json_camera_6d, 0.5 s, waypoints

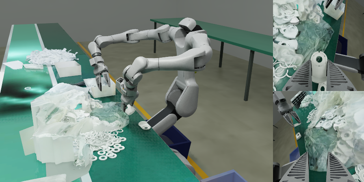R -219 -27 2021, 27 87 -42, -86 41 30, 61. L -54 98 1735, -10 54 84, 71 -55 43, 51. Camera 810, 0 -94 -34
{"right": {"position": [-0.219, -0.027, 2.021], "rotation": [-0.429, -0.280, -0.859, -0.862, 0.409, 0.298], "gripper": 0.061}, "left": {"position": [-0.054, 0.098, 1.735], "rotation": [-0.693, -0.641, 0.332, 0.715, -0.548, 0.434], "gripper": 0.051}}

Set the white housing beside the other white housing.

{"right": {"position": [-0.276, -0.035, 2.061], "rotation": [-0.002, -0.029, -1.000, -0.999, 0.054, 0.001], "gripper": 0.053}, "left": {"position": [-0.022, 0.154, 1.708], "rotation": [-0.359, -0.539, 0.762, 0.930, -0.143, 0.337], "gripper": 0.040}}
